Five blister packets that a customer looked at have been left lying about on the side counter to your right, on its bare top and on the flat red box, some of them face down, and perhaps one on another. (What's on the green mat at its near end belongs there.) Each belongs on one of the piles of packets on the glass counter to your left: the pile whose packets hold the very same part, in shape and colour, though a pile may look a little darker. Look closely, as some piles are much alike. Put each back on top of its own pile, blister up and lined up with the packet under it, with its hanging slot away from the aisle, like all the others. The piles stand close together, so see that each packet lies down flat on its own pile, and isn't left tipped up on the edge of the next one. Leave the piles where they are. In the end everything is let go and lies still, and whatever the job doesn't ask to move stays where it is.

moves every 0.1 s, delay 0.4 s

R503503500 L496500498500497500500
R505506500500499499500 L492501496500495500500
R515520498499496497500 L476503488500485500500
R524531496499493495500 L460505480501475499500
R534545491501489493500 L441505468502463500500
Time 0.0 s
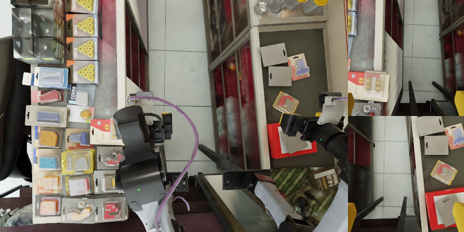C586 R605647256498588548600503500093 L491649254497588547600501504093

R537551488505486491500 L430502460503455502500
R538555484508484488500 L425501454504451503500
R538554485510484485500 L423502452503450504500
R539552485511485482500 L424505450503451504500
R542551486511486479500 L424506450502452505500
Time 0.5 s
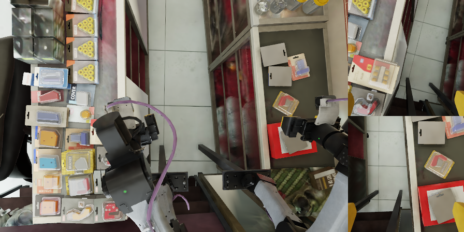C586 R614662252500591541600500501093 L477653248487590542595499531093

R547548483511488477500 L425511448501454504500
R551544481510489475500 L426516447501455503500
R551538483508490476500 L436517450501460503500
R548532485505489477500 L447514455501465504500
R537524495503487484500 L464508469501476504500
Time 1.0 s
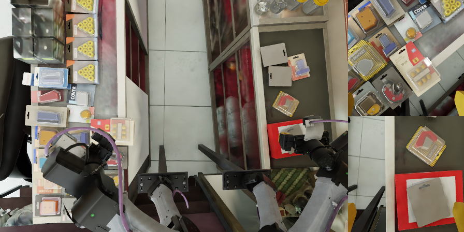C586 R628687240507591542599488508093 L449655231464589528562500579093

R527522502501487490500 L475504480501483504500
R514513509501488495500 L486501489501490503500
R505508510502491498500 L491500494500494502500
R500502508502494499500 L494500496500496502500
R498501506502496500500 L495501496499497501500
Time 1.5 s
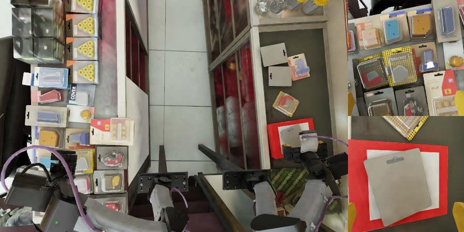C586 R645708227525587543593467513093 L425662213454589506515501599093

R498500504502497501500 L495500496499497501500
R497500503502497501500 L496501496499497501500
R497500503502497501500 L496500496499497501500
R496500504502497501500 L496500496499497501500
R496500504502497501500 L496500496499497501500
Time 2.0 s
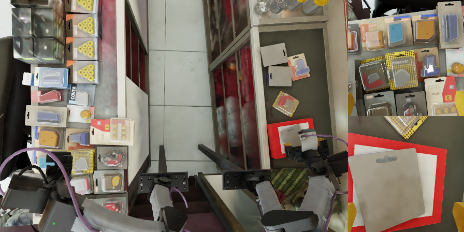C586 R648711228525587543591464520093 L423663212453588506511500599093

R496500504502498502500 L496500496499497501500
R497500503502498502500 L496500496499497501500
R497500503502498502500 L496500497
R496500503502498502500 L497499498
R496500504502498502500 L498499499
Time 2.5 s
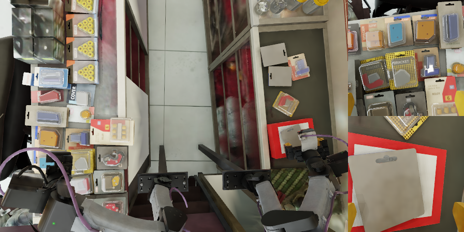C586 R648711229525587543591464521093 L423663212453588505511500599093

R496500504502498501500 L499498499
R496500504502498501500 L499498500
R497500503502498502500 L499498500
R497500502502498502500 L499498500
R497500503502498502500 L499498500
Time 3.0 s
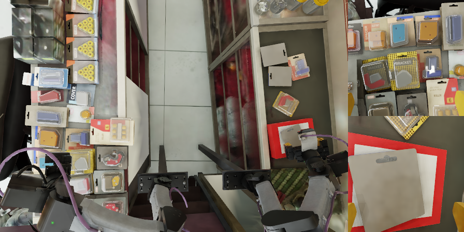C586 R648711229525587544591464521093 L422663211453588503508501600093

R496500503502498502500 L499498500
R496500503502498502500
R496500503502498502500
R496500503502498502500
R496500503502498502500
R497500503
R497501502
R498501501
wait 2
R497502502500499501500
R495502504499497501500
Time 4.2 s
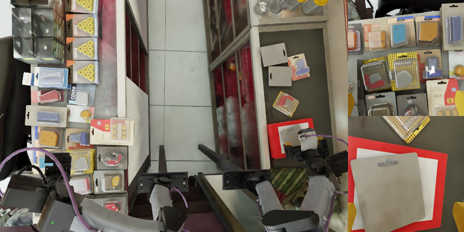C586 R648711230523586545591464522093 L422663211452588503508501600093

R488506510498494502500
R481509516498490503500
R479512517497489504500
R482513514496490505500
R491513509496494505500
R499512507496497505500
R505510507496499505500
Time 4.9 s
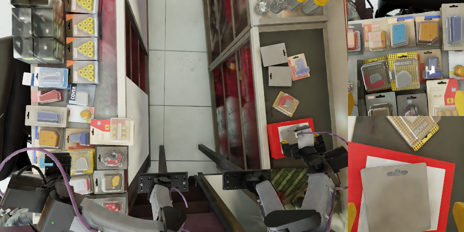C586 R644713233517587546590467529093 L422663211452588503508501600093

R510508509497500504500
R511505509498500503500
R510504508498500502500
R510501508
R510498509
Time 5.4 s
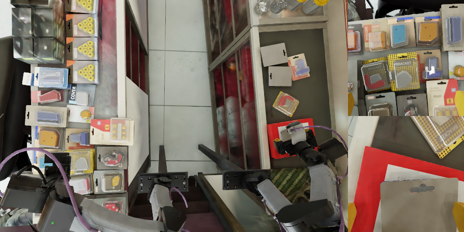C586 R640721235505592540591479536093 L422663211452588503508501600093

R510497509
R510496508
R509496507
R508496506500500499500
R506496506
